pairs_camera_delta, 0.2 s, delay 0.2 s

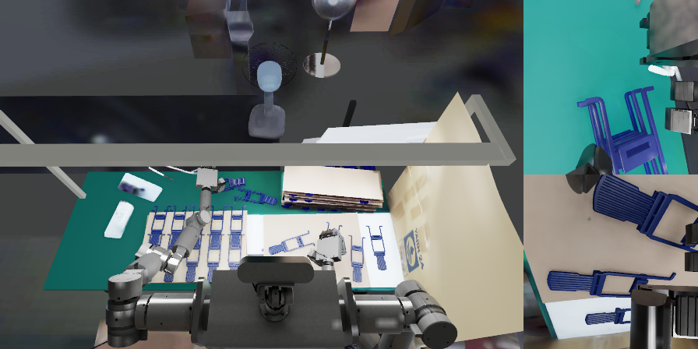R 310 350 1332, 37 59 72, -56 76 -34, 104, tips -59 -37 150, -93 -155 147, -68 -174 144, -6 -90 64. L -257 47 1546, -1 56 83, -48 -73 49, 72, tips -58 72 136, -71 150 129, -51 180 130, -11 105 33. Camera 1370, -1 -55 -84

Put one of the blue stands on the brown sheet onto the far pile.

R: position x=+2 y=-2 z=+0 rotation rx=-0.2 ry=+0.1 rz=+0.0 grip=+2 thumb thumb_x=+0 thumb_y=+0 thumb_z=+0 index index_x=+1 index_y=+1 index_z=+0 middle middle_x=+0 middle_y=+0 middle_z=+0 ring ring_x=+0 ring_y=+0 ring_z=+0 | L: position x=-10 y=-18 z=-54 rotation rx=+0.8 ry=+0.2 rz=-1.0 grip=+6 thumb thumb_x=+0 thumb_y=-1 thumb_z=+1 index index_x=-1 index_y=+2 index_z=+0 middle middle_x=-1 middle_y=+2 middle_z=+0 ring ring_x=+0 ring_y=+0 ring_z=+0
